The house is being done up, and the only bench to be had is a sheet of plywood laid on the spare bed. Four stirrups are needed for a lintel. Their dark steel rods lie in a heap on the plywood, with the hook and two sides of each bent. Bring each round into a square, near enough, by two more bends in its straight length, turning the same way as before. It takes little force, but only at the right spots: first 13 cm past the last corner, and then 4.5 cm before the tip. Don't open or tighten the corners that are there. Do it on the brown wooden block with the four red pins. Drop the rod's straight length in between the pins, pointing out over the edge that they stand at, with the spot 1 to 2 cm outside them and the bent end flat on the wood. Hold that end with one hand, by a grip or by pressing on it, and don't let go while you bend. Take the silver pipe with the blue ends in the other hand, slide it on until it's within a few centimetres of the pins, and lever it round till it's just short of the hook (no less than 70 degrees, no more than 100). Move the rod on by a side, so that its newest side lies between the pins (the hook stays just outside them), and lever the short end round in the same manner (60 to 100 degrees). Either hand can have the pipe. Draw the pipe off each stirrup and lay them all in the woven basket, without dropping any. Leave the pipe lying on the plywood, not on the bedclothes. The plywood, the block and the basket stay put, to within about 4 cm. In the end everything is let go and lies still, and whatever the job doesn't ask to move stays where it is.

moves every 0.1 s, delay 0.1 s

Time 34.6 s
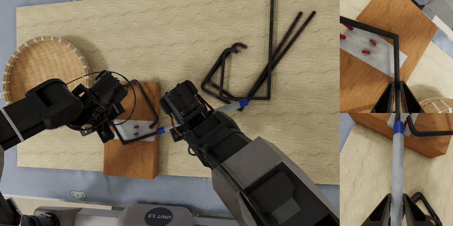C603 R486663241493599513472486595018 L421663244482598489413479456008

R506496480502520500490 L497491525502517498493
R504497483501517500490 L498491522502514498493
R503498489501512500490 L501492517502509497493
R503498493501508500490 L502491513502505498493
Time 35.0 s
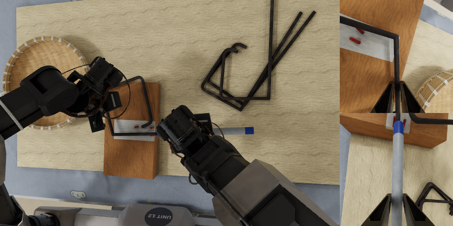C603 R487662234497599515494485599018 L419663251481598492405479477008

R503498498501505500490 L503491509503502498493
R502498501501503500490 L504491506503500498493
R503498503501503500490 L503491504502500498493
R503498503 L503490504502499497493
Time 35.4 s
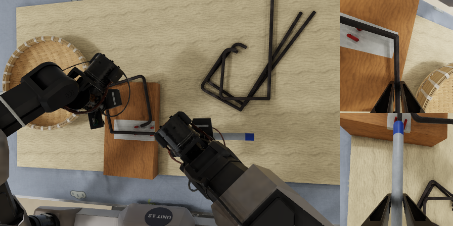C603 R487662232497599515497485599018 L419663252480598493404479480008

R503498503 L503490503503499497493
R503499503 L503490503503499498493
R502499503 L502491503
R502500502 L502495503
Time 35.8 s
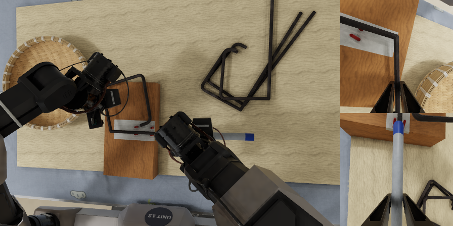C603 R487662233497599516498484599018 L419662253481598494404480479008

L501497501
hold
hold
hold
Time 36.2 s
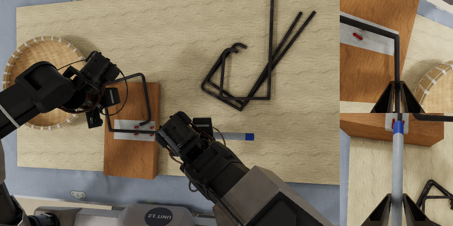C603 R487661233497599516498484599018 L419661253482598495404481478008

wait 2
R500502500500501501490 L501502500501500499493
R500504499 L501504501502500499493
R500508499 L501508500
R499510499 L500511499
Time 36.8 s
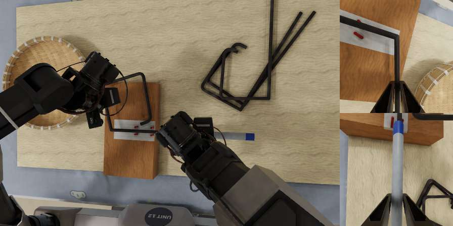C603 R487663233496599517499483599018 L420662254483598497404483477008

R499513500 L499513499
R500514499 L499515500
R500512499 L499513499
R500509499 L499510499
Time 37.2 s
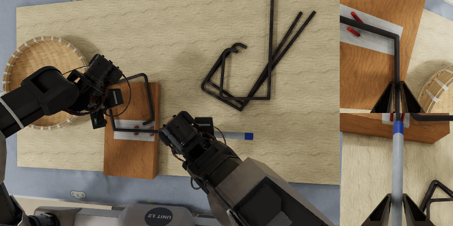C603 R487667233496599517500483599018 L420666253483599497404483477008

R500505499 L499506499
R500502500 L499504500
L499503500
L500502500
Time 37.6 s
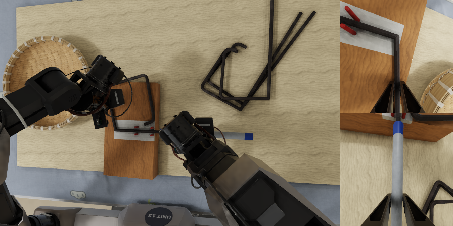C603 R487668233496599516500484599018 L420667253483598497404483478008

L500502500
L499502500
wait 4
R500500506500494501490
R500500512500488501490
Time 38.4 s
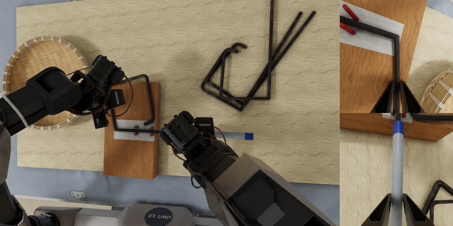C603 R487668233496599516498484599018 L420667253483598497404482478008

R499500521501483500490
R497500526501479500490
R494500528500477501490
R492500527500477500490
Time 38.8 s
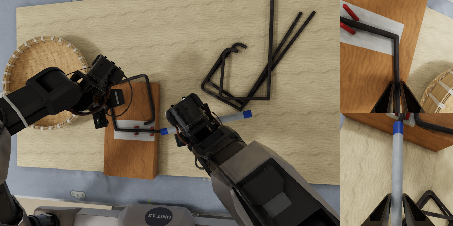C603 R486668243490598515468483593018 L420667253483598496404483477008

R489501526500477500490
R487501526500477500490
R484501524500476501490
R482501523500476501490
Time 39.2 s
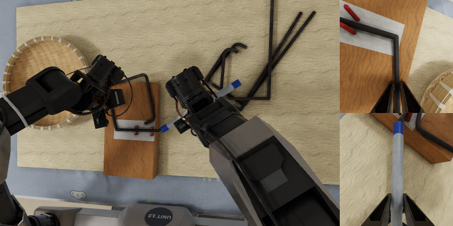C603 R483668252486598512442482579018 L420667253483598496404483477008

R480501520500476500490
R478501519500476500490
R476502517500476501490
R474502515500475501490
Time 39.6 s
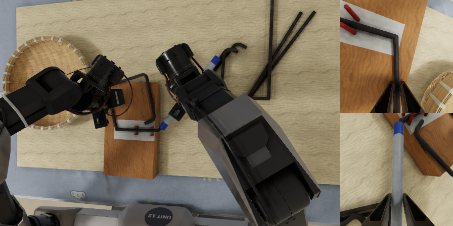C603 R475668260482598507419481555018 L420667253483599496404483478008

R474502512500476500490
R474502509500477500490
R476502506500480501490
R479502504500483501490
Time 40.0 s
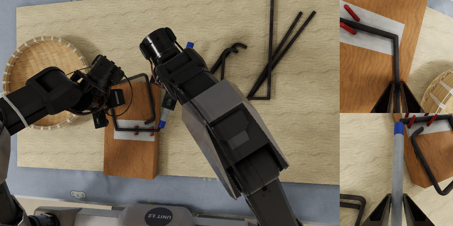C603 R466668265479598501406480527018 L420667253483599496404483478008

R484502501500488500490
R488502500500491500490
R500501501500502500490
R512501502500513500490
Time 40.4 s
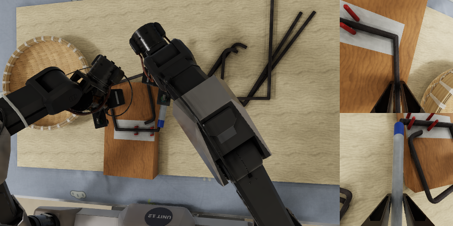C603 R462668267479598498403479515018 L420667253483599497404483478008

R522500509500519500490
R528496515500520500490
R530495518501521500490
R528495515501520500490
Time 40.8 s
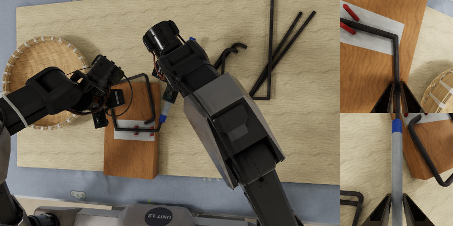C603 R471670271480598503411480541018 L420667253483599497404483478008

R516495508501511500490
R505495503501503501490
R500496501
R498496500
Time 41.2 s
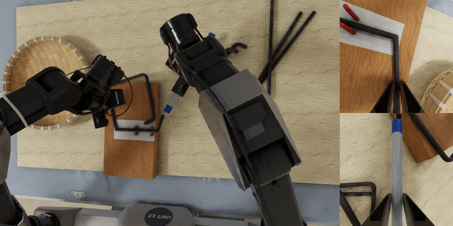C603 R476669273481598505416481550018 L420667253483599497404483478008

R498496501
R498496501
R499497501
R499498500
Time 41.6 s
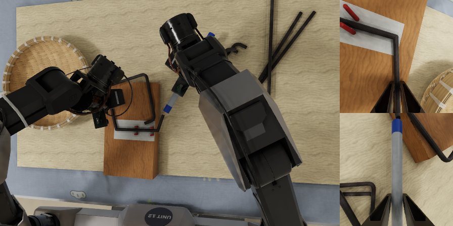C603 R476669273480598506416480550018 L420667253483599497404483478008

hold
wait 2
R511500497500504500490
R523500495500507500490
R541498487499514499490 L500496500
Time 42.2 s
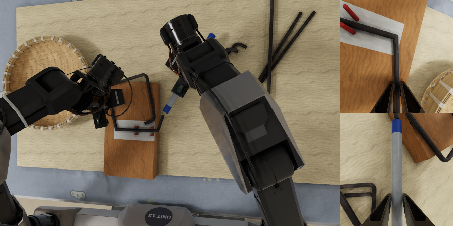C603 R478669271479598506418479553018 L420667253483599497404483478008

R554498483499520498490 L500492500
R556496469497524496490 L501485500
R552495460496527496490 L502479502
R550494456495527496490 L503479503
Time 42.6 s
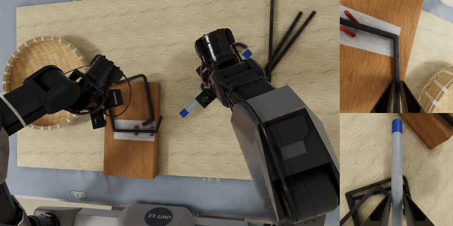C603 R498669261486599508440485578018 L419664253481598495404481478008

R549495455495527495490 L503483503
R550495457495527495490 L502490502
R550496456495527495490 L501494501
R548497458495527495490 L501496501
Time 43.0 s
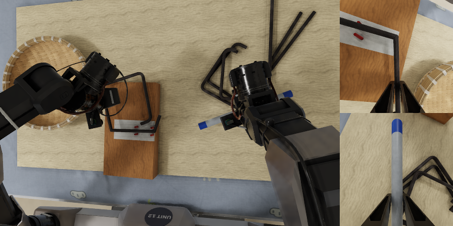C603 R516668244494600503474495596018 L420661253482598496404482478008

R545497459495526496490 L501496501
R534504469497519497490 L501497501
R524511479498513497490 L501497501
R512516489498506498490 L501497501
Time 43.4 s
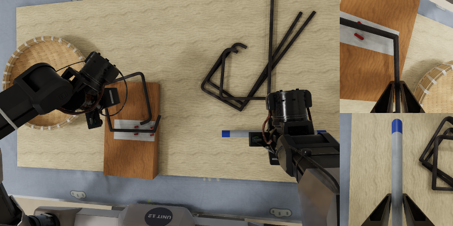C603 R530669233499600501501499600018 L420660253482598496404482478008

R506519493498502499490 L501498501
R503520496
R502520494
R502519495
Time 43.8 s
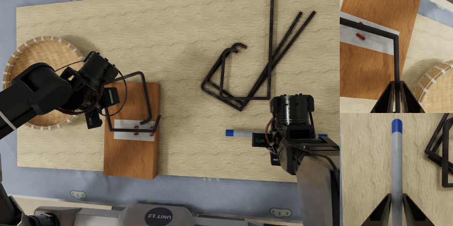C603 R530675233500600501502499600018 L420660254483598497404482478008

R502518495
R502512495498501500522
R502506495498501500522
R503500496498500499517
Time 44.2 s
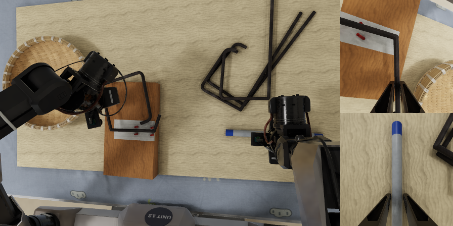C603 R530678232499600501502499600036 L420660254483598497404482478008

R502498496
R502486497
R502474498
R502466508501508498500
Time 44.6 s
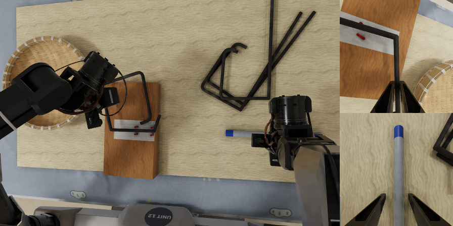C603 R530673231499600498502502600039 L420660254483598497404482478008

R501465517502515497500
R499479530503524496500
R498493537503532495500
R497502540501534495494
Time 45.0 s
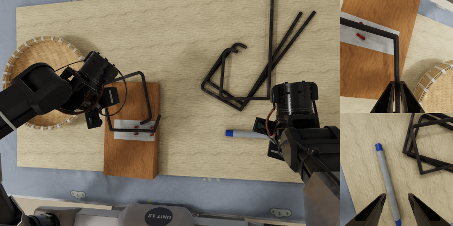C603 R531663242505600503539496592039 L420660254483598497404482478008

R497506539499535495494
R497508540500536495494
R497509540500536494500
R497509540499535494500
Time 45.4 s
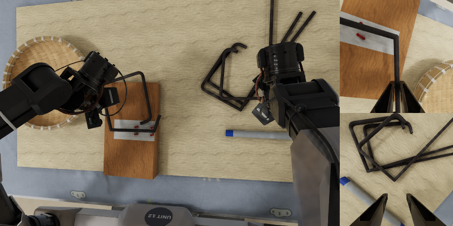C603 R530663256511599501578491562032 L420660254483598497404482478008

R497509541499535495500
R497510538499533495495
R498511535499531495495
R498512525498521496500
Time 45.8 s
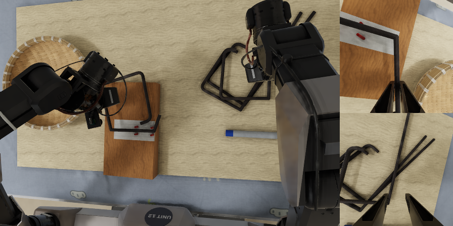C603 R529662274517598495598484509027 L420660254483598497404482478008

R499512517498513497500
R500510506498507498500
R500508501
R501507497
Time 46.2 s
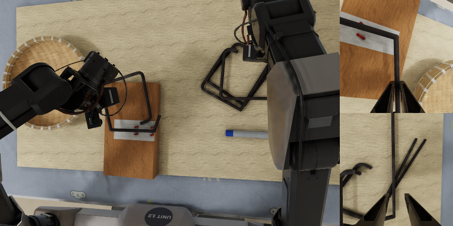C603 R528664279518598493598482497026 L420660254483598497404482478008

R501505497
R501504497
R501504497
R501504498
R500503499
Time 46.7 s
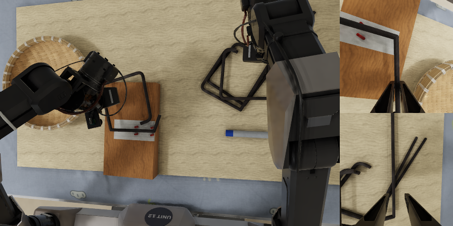C603 R528665278519598492598481497026 L420660254483598497404482478008

R500502499
hold
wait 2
R500508500499500502500 L498491500
R500516500499500504500 L495482500500499500493
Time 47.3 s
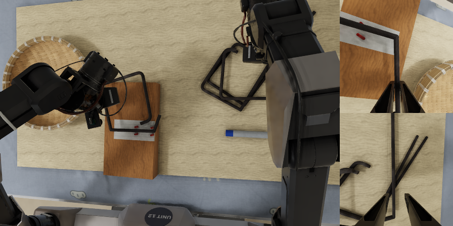C603 R528666278518598491598482497026 L419659253482598496404482478008

R501523500499500503500 L480482503501492499493
R502525499498500502500 L465487505502486499493
R503522499 L443493506500480500493
R503519499 L434496506500476499493
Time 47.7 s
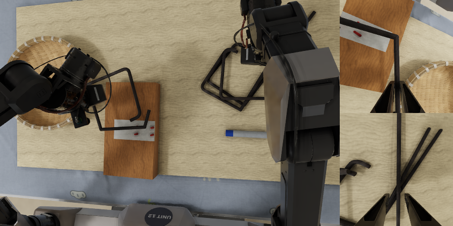C603 R527674278515598490599485498026 L408655254484598493408482464008

R503514499 L428497507501473500493
R502510499 L428496507501473500493
R502505500500500501473 L429497507501474500493
R502502500500500501473 L429498507501474500493
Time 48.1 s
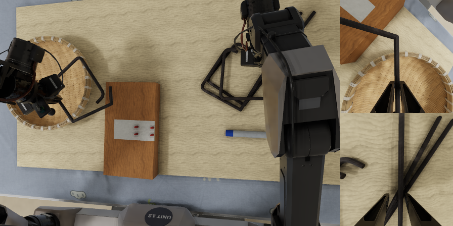C603 R527677278515598490599485498019 L384654256487598488424482437008

R502501501501500501488 L439503505500478500493
R502502500500500500492 L449508504500482500493
R502502500500501500492 L470525503500489499493
R502502500500501500492 L485540501500495500493
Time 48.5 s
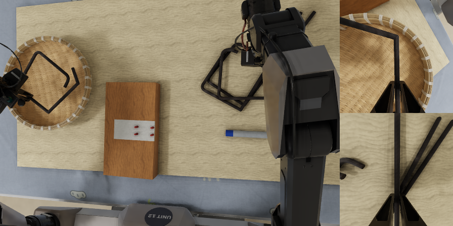C603 R527677278514599491599486499008 L361657259490599488446484417008

R502497499 L496544497
R502491500 L499541494497499499493
R502480500500500499492 L499530497
R502470501500500498492 L500522498
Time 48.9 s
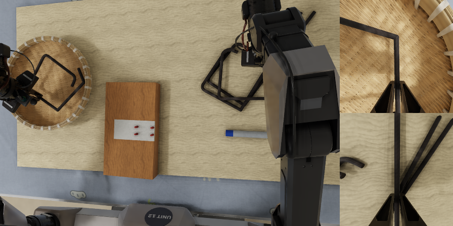C603 R528676276514598488599485499008 L360672259491599486446483417008

R500462505503500497492 L500511498499500500514
R498458507505500498492 L500504498500499500513
R498465505504500498492 L500499498500499500510
R497472504503500499492 L500497498
